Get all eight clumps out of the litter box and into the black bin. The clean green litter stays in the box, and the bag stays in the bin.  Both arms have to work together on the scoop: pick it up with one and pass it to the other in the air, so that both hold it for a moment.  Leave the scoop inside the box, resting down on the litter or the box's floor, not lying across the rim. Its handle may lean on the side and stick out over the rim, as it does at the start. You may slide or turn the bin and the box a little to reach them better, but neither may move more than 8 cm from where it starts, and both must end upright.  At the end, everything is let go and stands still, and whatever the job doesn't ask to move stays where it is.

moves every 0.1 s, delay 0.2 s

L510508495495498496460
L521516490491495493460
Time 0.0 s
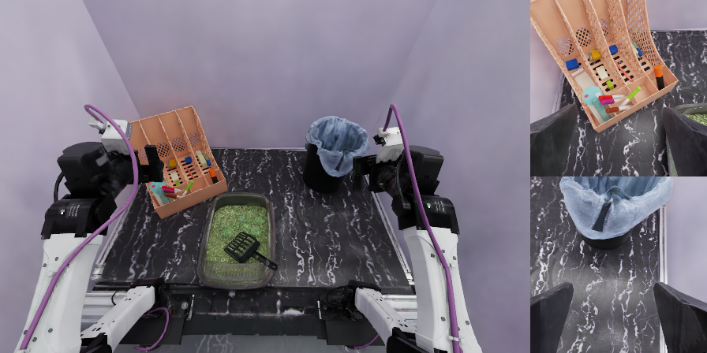C549 R576617356498539592598483509089 L416611360493529596600505506088

L536529483484491487460
L543535477479487483485
L541539473476481481489
L538541471474476480500
L536543470474474480500
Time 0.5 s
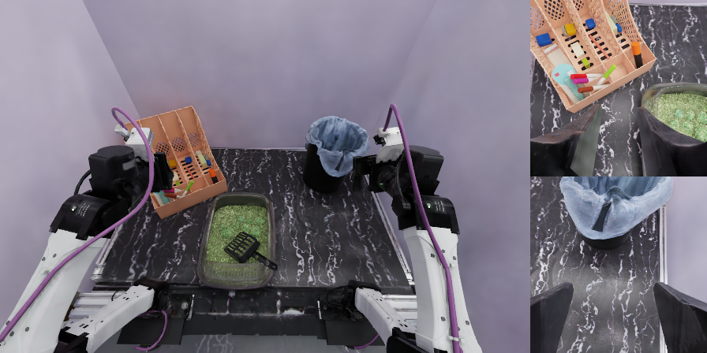C549 R576617356498539592598483509089 L431620355498544590600497504036

L536542469474473480500
L537542469475473480500
L539539468475474480500
L541538469476475479500
L544538469475476479500
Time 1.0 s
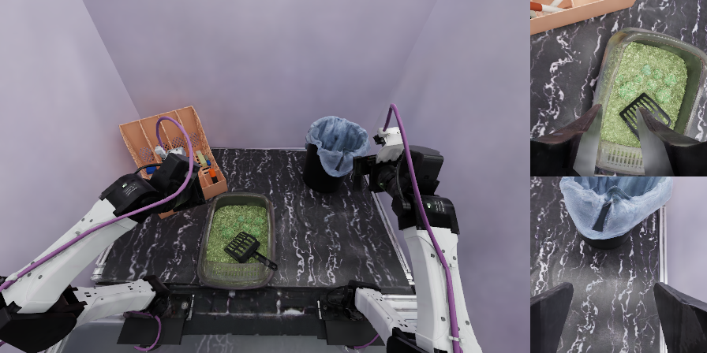C549 R576617356498539592598483509089 L451639344495574567595482526035

L549539469474477478500
L553542467473479478500
L554546466471480478500
L555549465470481478500
L553542470473482479500
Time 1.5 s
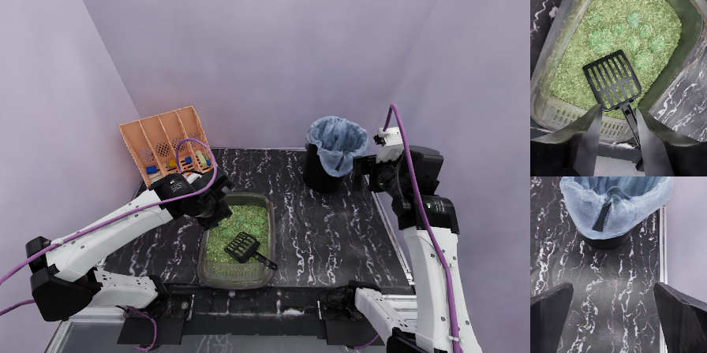C549 R576617356498539592598483509089 L470654334502591541581474553035

L552536474476484480500
L542525480482487483500
L533519485486489486500
L521510490491492491500
L512505494494495495500
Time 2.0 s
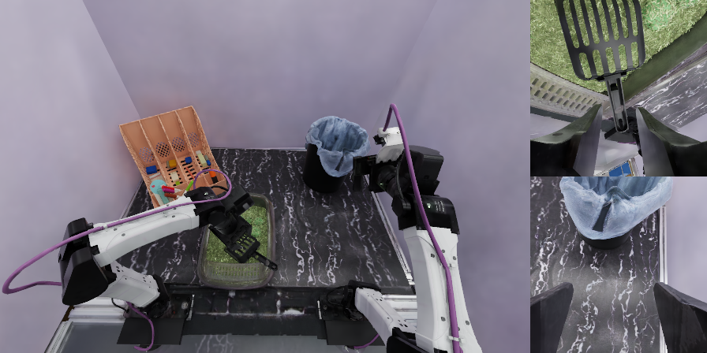C549 R576617356498539592598483509089 L488669323516598515564478573035

L506503495496497498500
L502503495497498499500
L500503495497499500500
L499503495
L498503495
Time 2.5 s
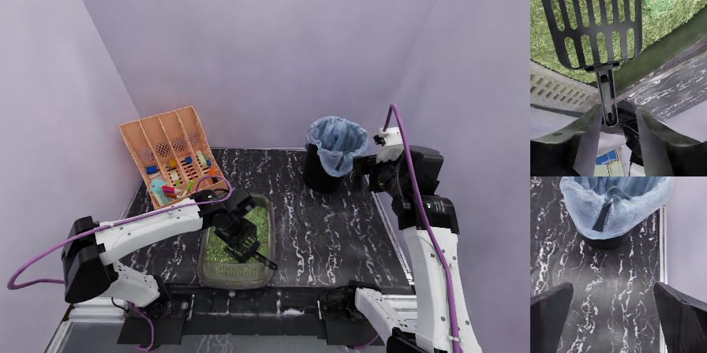C549 R576617356498539592598483509089 L492670323522597512559477577035

L498503496
L497503497
L497503498
L497502499
L498501499
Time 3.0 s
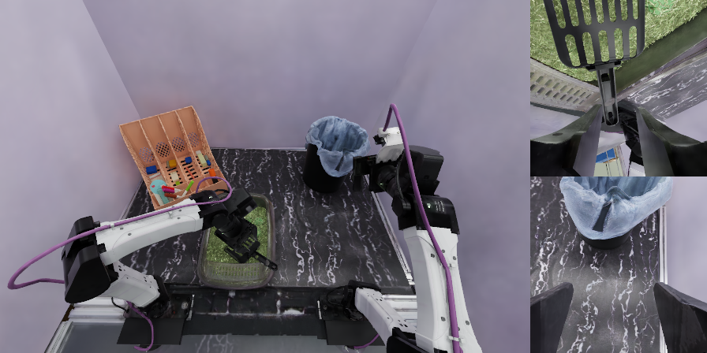C549 R576617356498539592598483509089 L492670322522597511559478578035

L498501499
hold
hold
hold
hold
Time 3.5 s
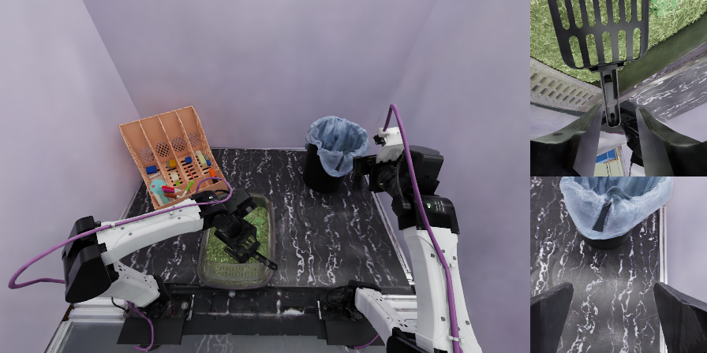C549 R576617356498539592598483509089 L492671322521597511559479578035

hold
L502503500499500502500
L504507499499500504500
L508514498497500506500
L511516498497499507500
L511513501499499506500
L510509503500498504500
L508504505502498502500
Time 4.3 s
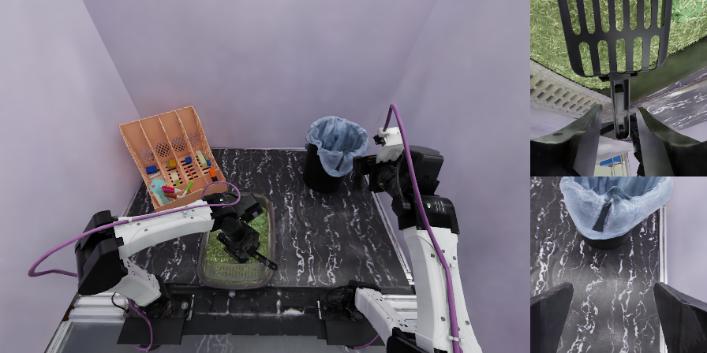C549 R576617356498539592598483509089 L493678319513599504561488578035

L506501507503498500500
L506497508504499499500
L506495508504499499500
L506495508504499499500
L506495508504499498500
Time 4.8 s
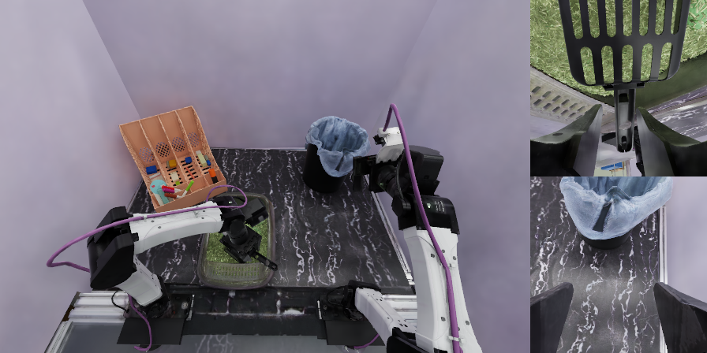C549 R576617356498539592598483509089 L493681318509600502561493579035

L506495508504499498500
L506494508504499498500
L506494507504499498500
L506495506503500498500
L504497504
L502499502
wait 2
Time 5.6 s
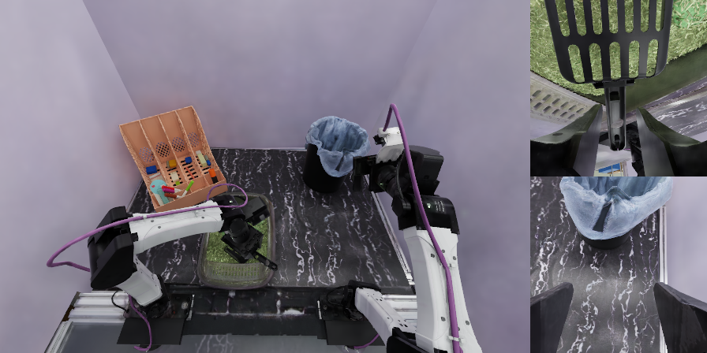C549 R576617356498539592598483509089 L495680320510599506560489579035

hold
L499506500498500502500
L498511499497500504500
L498517499496500505500
L497520498496500506500
L496518498496500506500
L496516497496500505500
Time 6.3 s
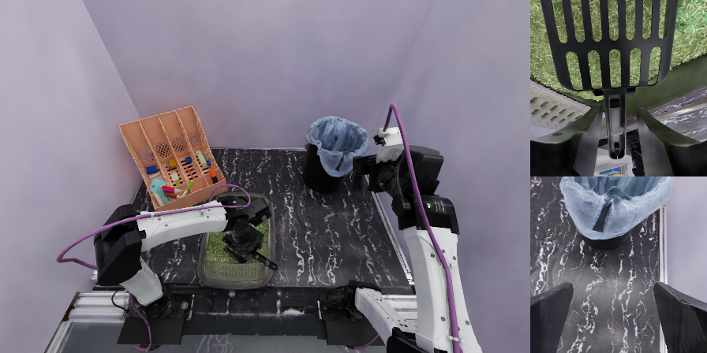C549 R576617356498539592598483509089 L495684320507600504561493579035

L496512498497500504500
L497509498498500503500
L497505498
L497504498
L497502498
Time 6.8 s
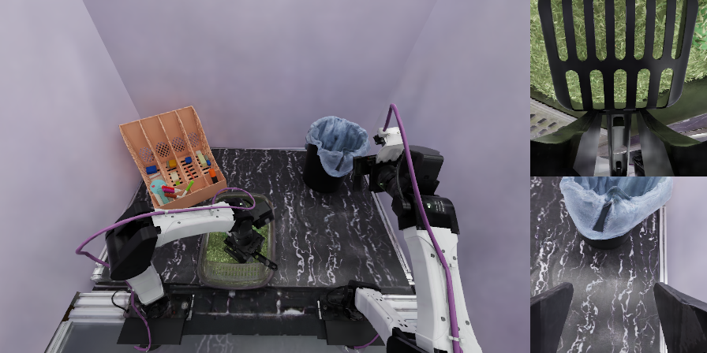C549 R576617356498539592598483509089 L494689319502600500561499579035

L497502498
L496502498
L496502498
L496502498
L497502498
L497502498
L497502498
L497502498
L497502499
L497502499
L498502499
L498502498
L499502499
L499501499
hold
L500500500500500500465
L500500500500500500465
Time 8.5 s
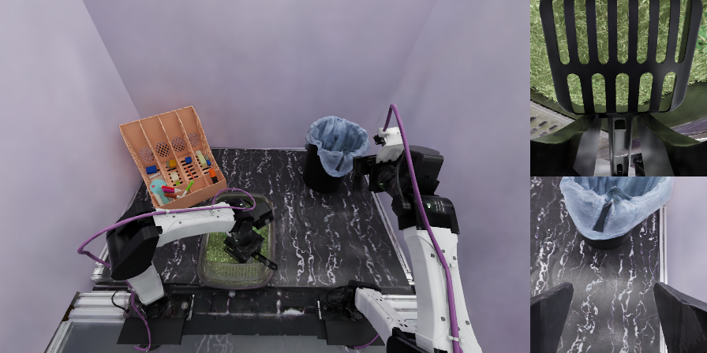C549 R576617356498539592598483509089 L494689319501600500561499579035

L500500500500500500478
L500500500500500500478
L500500500500500500478
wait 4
R488501500502500503460 L501492503501500498490
R476501499504501506460 L502485507502500495490
R458502499508501510465 L502470511505500491490
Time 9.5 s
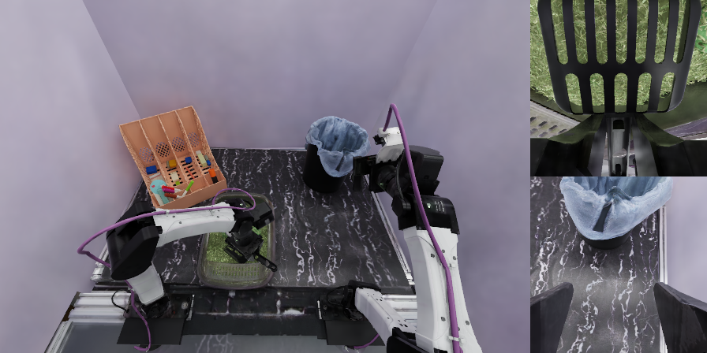C549 R576617356498539592598483509083 L494689319501600500561499579023

R450496499513504514492 L503456515507501486490
R448491500517507516495 L501439518511501481490
R450487503518511518500 L499429518513502478490
R453486505519513520500 L499427528513502476490
R454485507519514521500 L498430538511502475490
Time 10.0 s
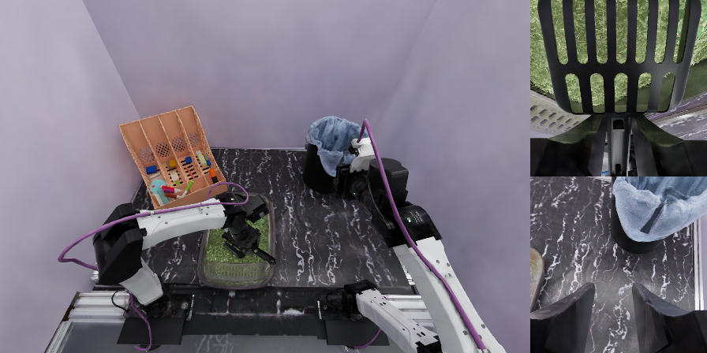C549 R555622353487534593598492517043 L493681323510599506559489580023

R455486507519515523500 L501436554510501475490
R454485508518515523500 L505440563510502474490
R453485507518514524500 L510439568511503473490
R452485506518514524500 L514440571512504472490
R451485505518513525500 L515441572512505471490
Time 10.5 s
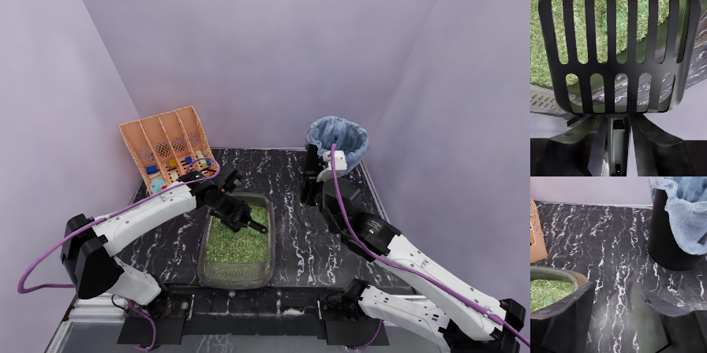C549 R531624353486517598599507513043 L489661341532593517548469582023

R450484504517512525500 L514440572513505471490
R450484503517510526500 L513440565513505473490
R450484501517509526500 L513440559514505474490
R456485500516508524500 L513447544513506478490
R461485499514507522500 L512454533512506482490
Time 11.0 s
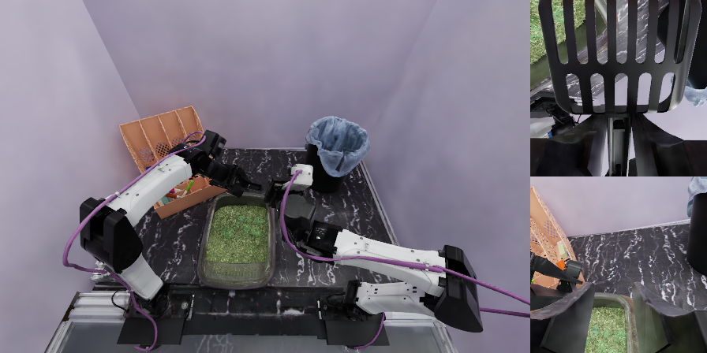C549 R507625354491497600596525509043 L489647368553581524533453582023

R472482498512505518500 L512463519511506486490
R482478498510504516500 L510468511510506489490
R492473498507503514500 L508472507510505491490
R497474499505502511500 L507473506509504492490
R499480499503501506500 L506474507510504493490
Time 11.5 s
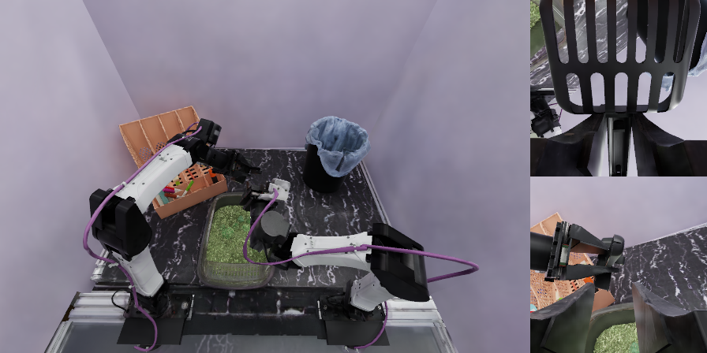C549 R492627354498484599592539508043 L491641377563573526528448580023

R498486499502500503500 L506474507510504493490
R497489499 L505476507509503494490
R496490499 L504481506508502496490
R496492499 L503489503505501498490
R497495499 L501495500
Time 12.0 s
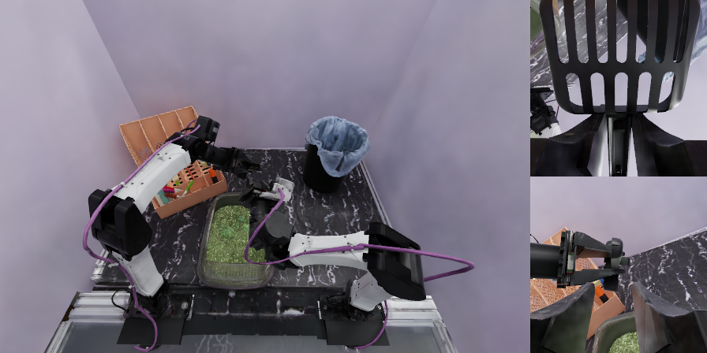C549 R493623354501481598589546508043 L492636378567569528527442577023

L500498499
L500499498
L500499498
hold
hold
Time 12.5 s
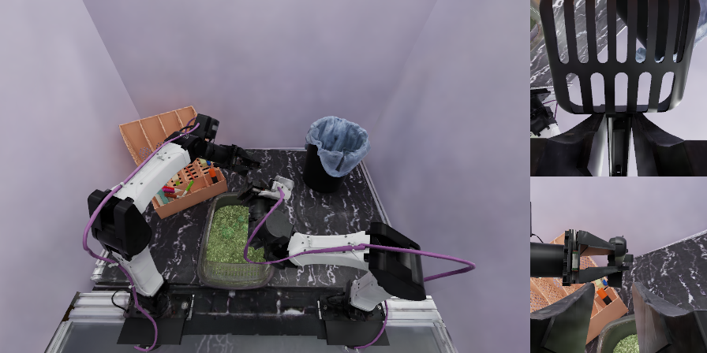C549 R492621354501480598588546508043 L493634379569567530527439575023

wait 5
R500501508500501499500
R501500517500502499500
R502499527
R503498534500502499500
R503498534
R500498529
R498500522 L499502500
R498501517
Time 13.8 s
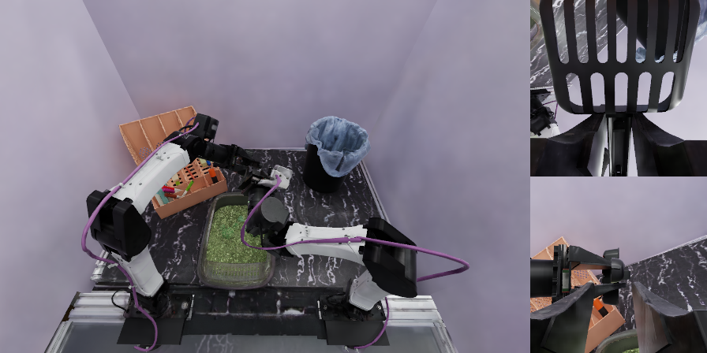C549 R493619363505480598589545505043 L493634379568566530527439574023

R499501511
R500501508
R501501506
R502500505
R503500505
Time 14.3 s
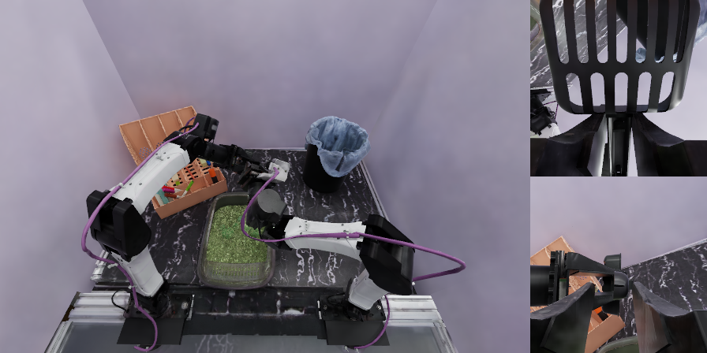C549 R492620366503481598590544506043 L492634379568567530527439574023

R503499505
R503500505
R502500503
hold
hold
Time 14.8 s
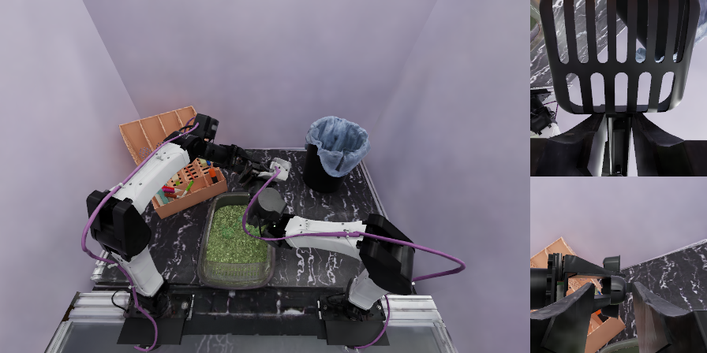C549 R492620368503481598589545506043 L492634379568567530527439574023

R500500499500500500460
R500500499500500499460
R500500500500500499471
R500500500500500499495
R500500500500500499495
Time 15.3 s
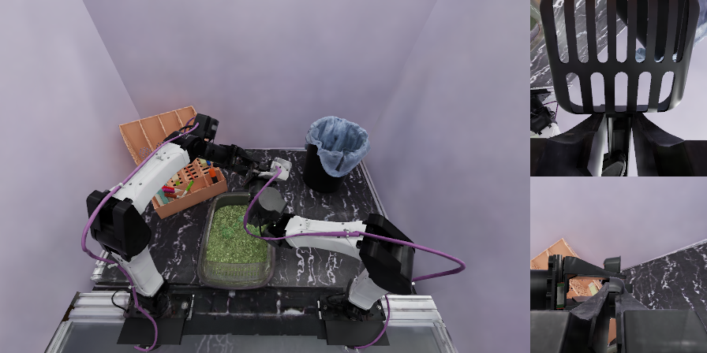C549 R492620368503480598589546507006 L492634379568567530527439574023

R500500500500500499495
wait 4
L500501500499500500520
L500501500499500500520
L500501500499500500519
hold
hold
hold
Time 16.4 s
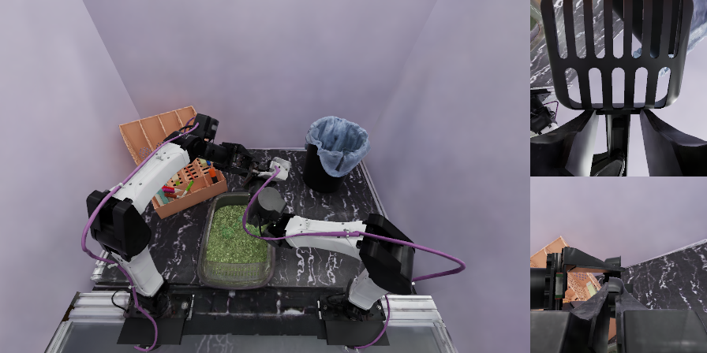C549 R492620368503481598590544506006 L492634379568567530527439574042

hold
L491491495
L482482491
R500500493501496497495 L469474484505506504518
R500501487503492492495 L458467478510512508518
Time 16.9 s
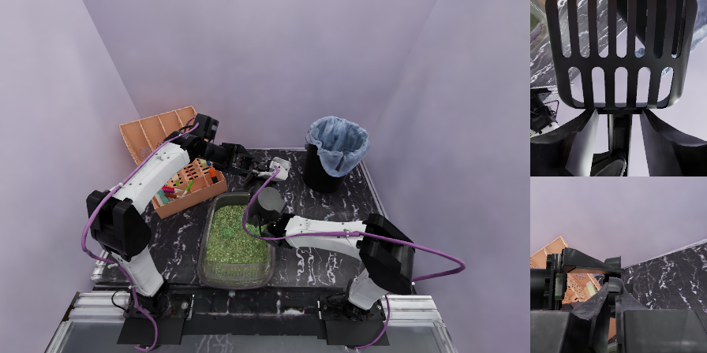C549 R492620368502481598590544506006 L492634379568568529527440576042

R499504476505486484495 L459473475516520513513
R501505467506481478495 L465484474518526517500
R501499461508478476495 L472499473518529520500
R498495457510476475495 L474508475518531522500
R495501456510475473495 L473514480517530523500
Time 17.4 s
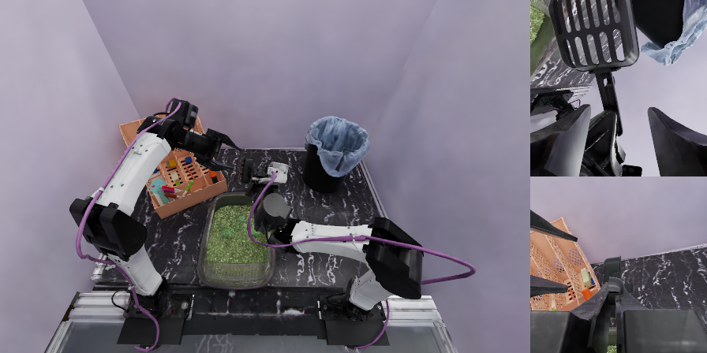C549 R492624363488480597594529517006 L479624375564570531543434562059

R493511457509475470495 L471518485518529524500
R492517457508475468495 L470519488518529525500
R493519457508475467495 L469519489518529526500
R493521456508475467495 L468516490519529526500
R494524456508475467495 L468515491519528526500
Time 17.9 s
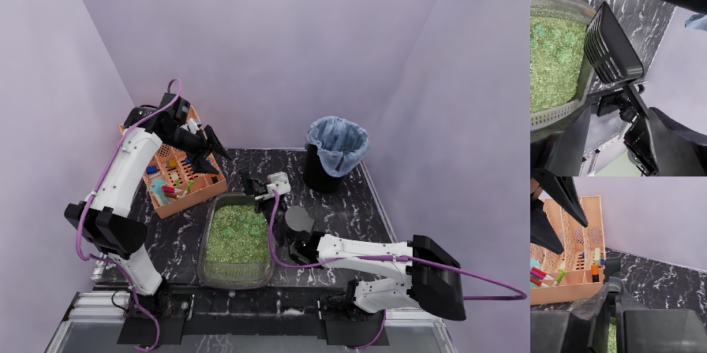C549 R493623349455479587589498546006 L470624367557577528573437526059

R493529455508476467495 L469515493517526524500
R494534455508476466495 L471511493517524522500
R495537455508476466495 L476506494514519517500
R497538456508476466495 L479503495513515514500
R499539456508476467495 L484502495509510510500
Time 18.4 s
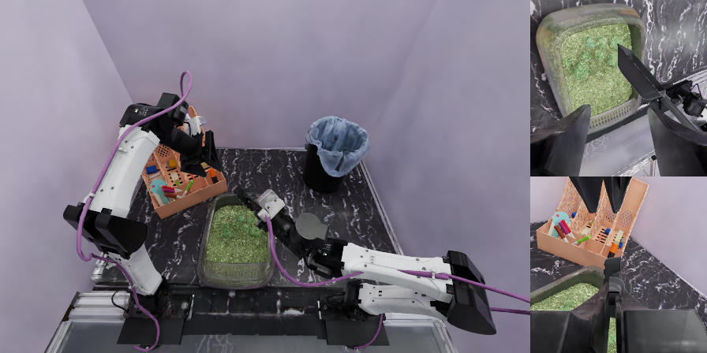C549 R491627334426492567565466567006 L461628364545585528589455490059

R499538455509476467495 L488503497505506507500
R499536455509476468495 L491505499502503505500
R500532456510477470495 L493507500500502504500
R501524461509479474495 L494506500500501503500
R502519466509481478495 L494506500
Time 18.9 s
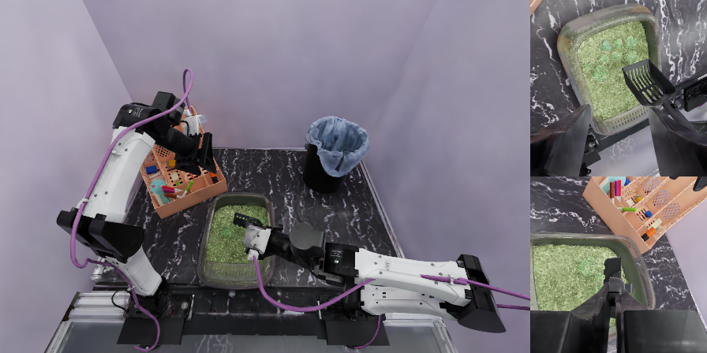C549 R491641318412521542523442578006 L458627363542585532590464477059

R502513475507486483495 L495506499
R502510481506489487495 L496504499
R501506489505494492495
R501502494504497496495 L500497500
R500497498503499499495 L500496500
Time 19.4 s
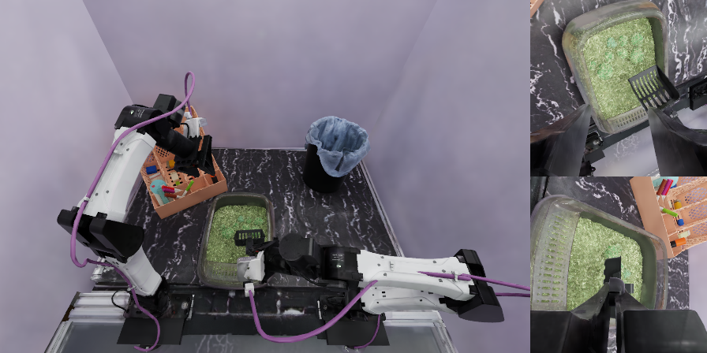C549 R492648308412541525491435576006 L456630363540586530591466477059

R499495499 L501497500
R498494500 L501498501
R498493500
R498493500
R498494500
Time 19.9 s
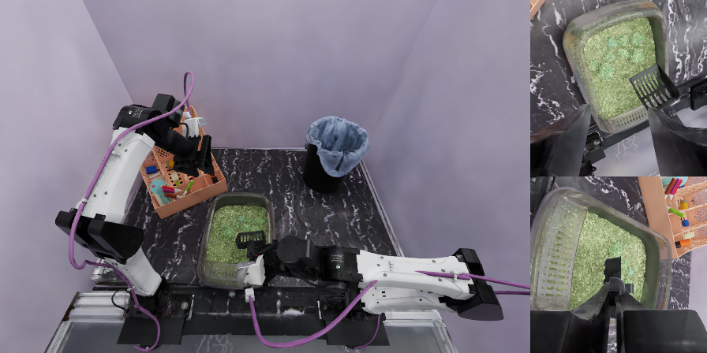C549 R492650307413544524487434574006 L456629362540586531591466477059

R499495501
R500497502
R500497502
R499497502
R499497501
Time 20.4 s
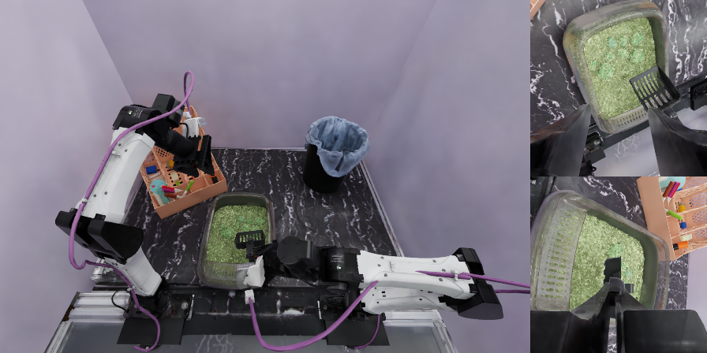C549 R492649306413544524487434574006 L456629362540586531591466477059

R499497500
R499498500
hold
hold
hold
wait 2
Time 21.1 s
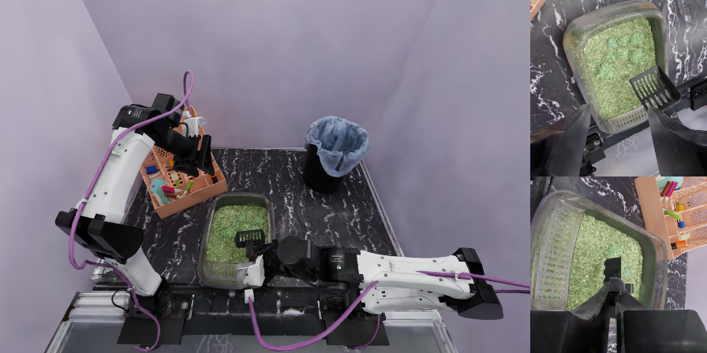C549 R492648307413543524488433573006 L456629362540586532591466476059

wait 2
R496504501496505503495
R491508502492511506495
R489518507488518506495
R489530513485523505495
R494538520485522502495
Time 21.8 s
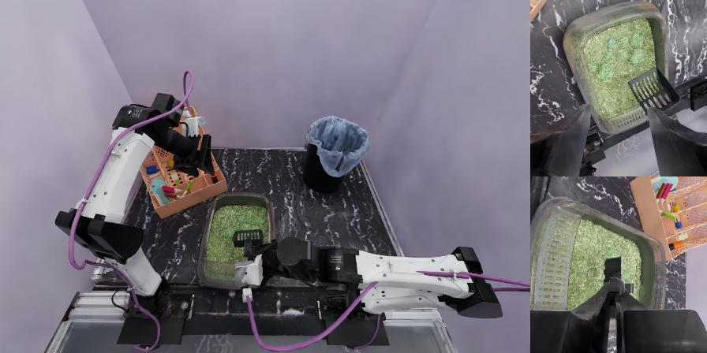C549 R490648306412540527493434575006 L456629363540586532591466476059

R497541524487520501495
R502537526493512499495
R506532529498508498495
R508526530501505498495
R506522527502502499495
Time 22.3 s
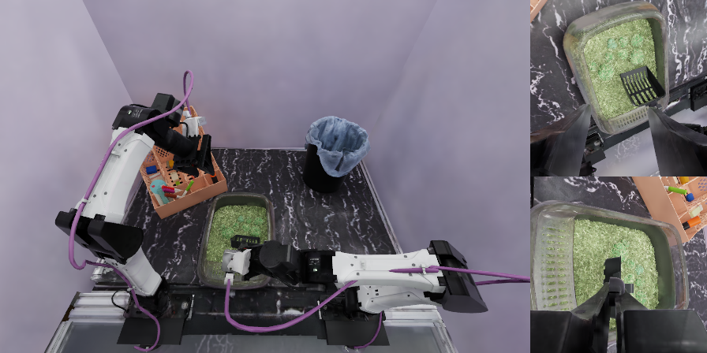C549 R485656312417541539510443582006 L456629363540586532591466476059

R505525526506501498495
R506529525510502496495
R506531527511501494495
R506529530510501494495
R507523536509501495495
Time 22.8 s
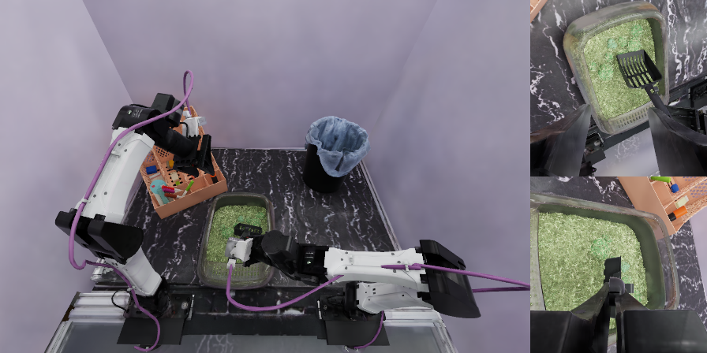C549 R486661322419537545515439577006 L456629363540586532591466476059

R506519536508501496495
R505518534507499495495
R503518529505497495495
R500517522503492495495
R500517521503490494495
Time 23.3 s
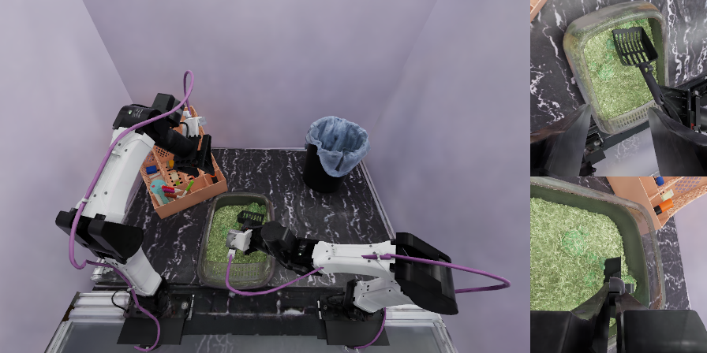C549 R486665335421534551515431570006 L456629363540586532591466476059

R502516515503493493495
R504515509503497493495
R503508502507498494495
R502501502510498495495
R503499501515498495495
